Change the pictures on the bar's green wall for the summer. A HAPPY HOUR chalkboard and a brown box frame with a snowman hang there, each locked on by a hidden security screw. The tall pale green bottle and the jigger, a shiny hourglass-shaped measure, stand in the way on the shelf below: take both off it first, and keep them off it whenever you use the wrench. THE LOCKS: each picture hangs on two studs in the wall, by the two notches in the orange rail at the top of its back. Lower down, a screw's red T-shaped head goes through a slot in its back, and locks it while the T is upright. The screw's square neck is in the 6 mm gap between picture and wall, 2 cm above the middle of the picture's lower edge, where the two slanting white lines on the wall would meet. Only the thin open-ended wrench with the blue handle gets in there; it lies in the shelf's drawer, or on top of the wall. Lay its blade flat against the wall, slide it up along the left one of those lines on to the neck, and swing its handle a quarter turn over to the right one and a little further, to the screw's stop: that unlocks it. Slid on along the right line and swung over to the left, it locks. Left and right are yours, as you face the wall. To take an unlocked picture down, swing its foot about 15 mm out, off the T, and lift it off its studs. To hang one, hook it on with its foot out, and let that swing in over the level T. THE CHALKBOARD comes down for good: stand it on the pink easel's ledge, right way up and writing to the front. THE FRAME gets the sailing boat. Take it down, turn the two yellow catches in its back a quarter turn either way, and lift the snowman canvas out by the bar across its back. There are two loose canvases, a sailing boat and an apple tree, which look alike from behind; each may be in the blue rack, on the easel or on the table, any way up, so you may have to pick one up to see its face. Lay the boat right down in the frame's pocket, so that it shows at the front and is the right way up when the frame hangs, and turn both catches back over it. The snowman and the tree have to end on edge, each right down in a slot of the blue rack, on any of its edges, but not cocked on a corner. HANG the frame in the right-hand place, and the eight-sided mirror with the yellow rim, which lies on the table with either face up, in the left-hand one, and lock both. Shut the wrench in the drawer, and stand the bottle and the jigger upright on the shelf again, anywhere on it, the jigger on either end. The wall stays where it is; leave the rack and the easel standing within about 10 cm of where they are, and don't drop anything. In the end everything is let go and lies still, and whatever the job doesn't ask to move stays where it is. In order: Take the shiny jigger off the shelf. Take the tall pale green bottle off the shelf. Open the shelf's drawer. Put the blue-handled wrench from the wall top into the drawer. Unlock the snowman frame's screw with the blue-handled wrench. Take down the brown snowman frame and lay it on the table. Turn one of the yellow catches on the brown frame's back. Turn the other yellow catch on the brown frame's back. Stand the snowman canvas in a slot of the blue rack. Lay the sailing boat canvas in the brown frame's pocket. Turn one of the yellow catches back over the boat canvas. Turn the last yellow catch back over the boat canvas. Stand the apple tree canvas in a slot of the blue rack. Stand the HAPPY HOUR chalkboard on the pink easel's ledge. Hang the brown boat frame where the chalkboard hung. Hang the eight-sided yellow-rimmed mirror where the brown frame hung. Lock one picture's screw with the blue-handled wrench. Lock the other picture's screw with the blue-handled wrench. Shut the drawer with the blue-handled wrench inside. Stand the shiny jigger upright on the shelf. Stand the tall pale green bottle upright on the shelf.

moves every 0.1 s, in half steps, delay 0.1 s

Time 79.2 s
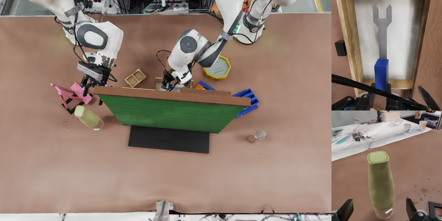C570 R406714337460557429413501549085e372595446 L489741373471596502490499400019e584610430

hold
hold
L502496502
L504496502
L504496502
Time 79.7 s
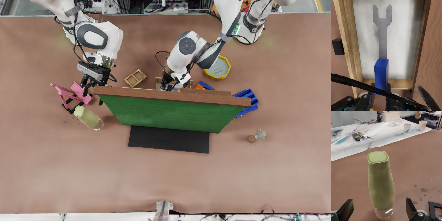C570 R406714337460557429413501549085e372595446 L488742373471596502490499400018e583611429

L504496502
L504496502
L504496502
L504496502
L504496500
L504496500
L504496500
L504496502
L502496502
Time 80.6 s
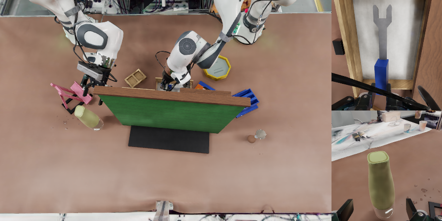C570 R406714337460557429413501549085e372595446 L488742373471596503491500400018e583611429

L502496502
L502506502
L504516502
L504526500
L504536500
L502544498
L498548496
L494552494
L492552492
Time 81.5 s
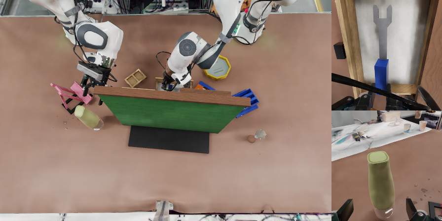C570 R406714337460557429413501549085e372595446 L490745374472596504491501400018e583612429

L492544492
L490540492
L490536490
L488536490
L488534490
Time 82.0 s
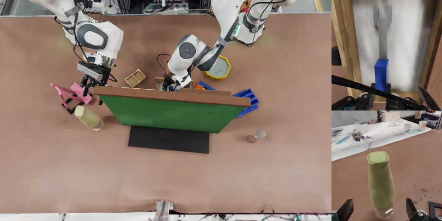C570 R406714337460557429413501549085e372595446 L490750374472596504492501400018e581614427

L488534490
L488532490
L488530488
L486526488
L486524488
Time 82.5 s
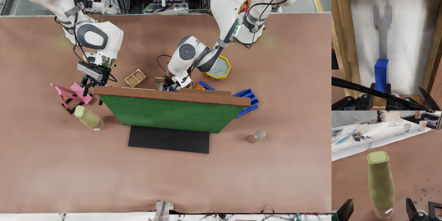C570 R406714337460557429413501549085e372595446 L490752374472596504492501400018e580615426

L486522488
L486520488
L486520488496502504514
L488520490498502502510
L490516494498502502510
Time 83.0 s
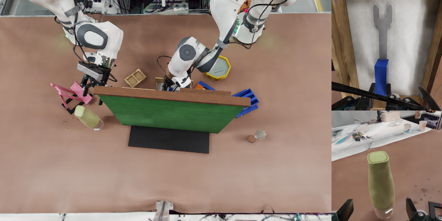C570 R406714337460557429413501549085e372595446 L490753373471596503491500400022e580616426

L492508496
L496502498
hold
L502494502
L504496504
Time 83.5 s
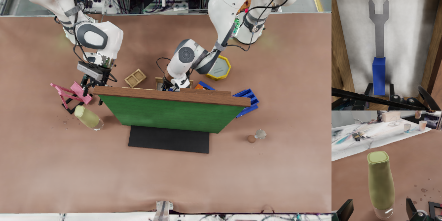C570 R406714337460557429413501549085e372595446 L488755372470595502490499400028e579618424

L504496504
L504496504
L504496504
L504496504
L504496504
L504496504
L504496504
L504496504
L504496504
L504496504
L504496504
L504498504
L504498502
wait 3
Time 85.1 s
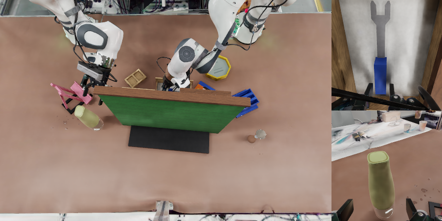C570 R406714337460557429413501549085e372595446 L489754373470595502490499400028e579617425

hold
L502500500
L504500500
L506498500502502500500
L508496498
L506496498
L506496498
L506498498
L506500496
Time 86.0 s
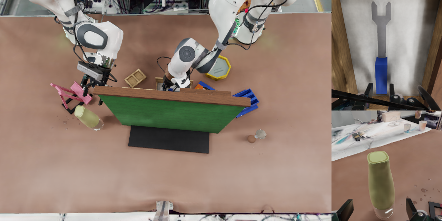C570 R406714337460557429413501549085e372595446 L489754373470595503490500401028e579617425

L506500496
L506500496
L504500498
hold
hold
L498498504
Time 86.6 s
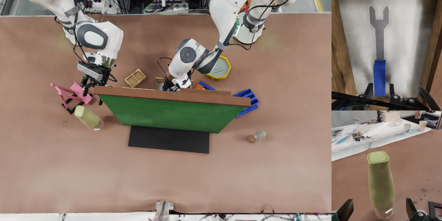C570 R406714337460557429413501549085e372595446 L490754372471596503489500401028e580617425

hold
hold
hold
L500500498500500500471
L500500498500500500471
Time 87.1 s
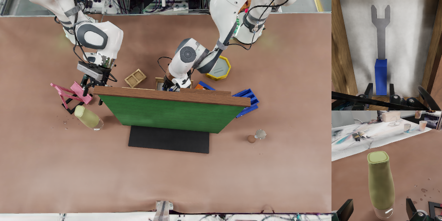C570 R406714337460557429413501549085e372595446 L490754373470595503489500401027e580616425

L500500498500500500473
L498500500500500500482
L498500500500500500482
L498500500500500500482
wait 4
L500476498
L500450498
L500428498
L500412498
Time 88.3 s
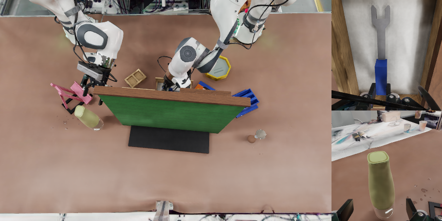C570 R406714337460557429413501549085e372595446 L489751373470595504489501401017e581615426

L504408498
L508412498
L510442498
L512470498498494496490
L512494498498494496490
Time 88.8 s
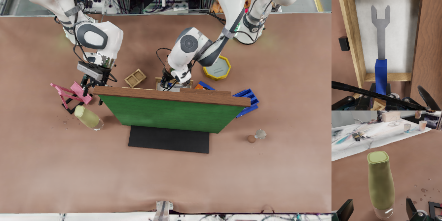C570 R406714337460557429413501549085e372595446 L488735373469595505487501401017e586609431

L510506496498496496490
L506508496
L504504494
L502504494
L500502496
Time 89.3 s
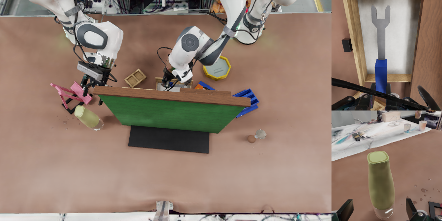C570 R406714337460557429413501549085e372595446 L490735373470595504488501401017e586608432

hold
L498500496
L498500496
L498500496
L498500496
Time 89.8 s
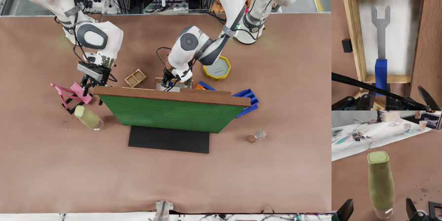C570 R406714337460557429413501549085e372595446 L490735373471596503489500401017e586608432

hold
hold
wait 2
R480462510518490496500 L516502524504526482490
R460430522536482492500 L534504550508552462490
R456422518532480492500 L530502546508546466490
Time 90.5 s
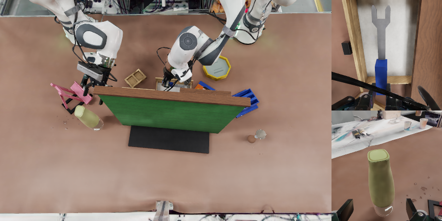C570 R406714338462562432412499548085e371594448 L491736375476597505483501401017e586608433

R442404520528480492500 L530496550510558460490
R450424526520484494500 L518498532508542474490
R452434532528482494500 L528502544512556464490
R460446528526484494500 L516506528510542474490
R472466518518488496500 L524510536512556464490
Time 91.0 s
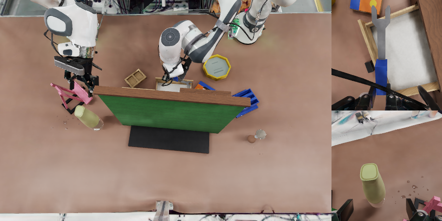C570 R398699341473577442407495537085e366591467 L499735384502599512456512411018e583608434

R486484512508492498500 L530514542512568456490
R498504510 L538512546514582444490
R502514510 L538510544514588440490
R500514506 L538506530514590438490
R498510504 L540502518514592438490
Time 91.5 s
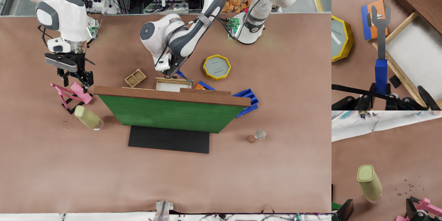C570 R396694343476580445406495533085e363590473 L509734392539592507430534438018e576612436

R498508502 L542498504514590436490
R500506500 L544494494514590436490
R502504498 L542488488514588434490
L540482484514586432490
L534476480514584428490
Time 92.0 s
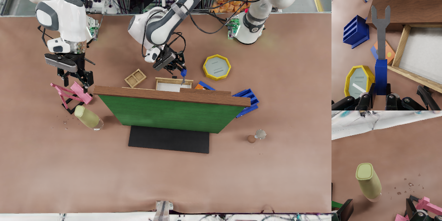C570 R395695343476580445406495533085e363590473 L518731391569569476427566482017e567618440

L532474478514582426490
L530472478514580422490
L530470476514578420490
L526468476513574416490
L522466476513572412490
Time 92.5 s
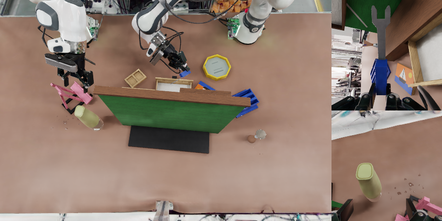C570 R396695343476580445406495533085e363590473 L523723384569533436469594516017e562621447

L516464476511568406490
L512460478509566404490
L508460480509560398490
L506458480507556396490
L504458482505550390490
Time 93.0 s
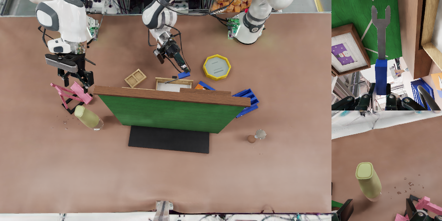C570 R396696343476581446406494533085e363590472 L521717378544501410533593518017e561620451

R500498496 L504456484503546388490
R500496496 L504458488499540384490
R500496496 L504458490497538382490
L504464492493532378490
L506468494491526376490
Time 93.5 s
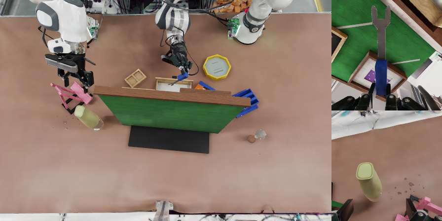C570 R396696343477580445406495533085e363590472 L518712373512481402584555500017e561619452

L510474496487520372490
L510480498483516370490
L514486498481512370490
L516492498479510368490
L522498496475506368490
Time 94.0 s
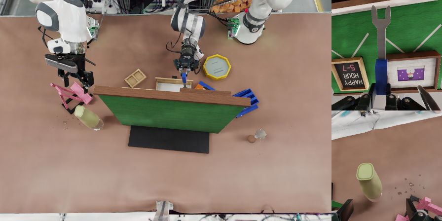C570 R396696343477580445406495533085e363590472 L516710371479474406596479484017e565615453

L526500494473502368490
L532504492469498368490
L536506492467498368490
L540508490463496366490
L546508488463496368490
